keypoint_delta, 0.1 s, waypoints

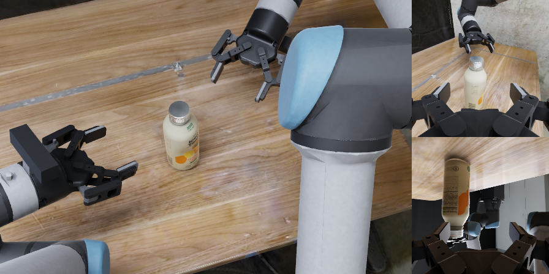R 57 762 545, -45 33 -83, 88 1 -47, 85. L -145 708 385, 74 34 59, 64 -8 -76, 85. Camera 916, 0 87 50, 100 0 0

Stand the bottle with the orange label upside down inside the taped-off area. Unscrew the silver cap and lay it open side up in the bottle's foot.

R448569508493433490492431489 L523559546513436492527421504
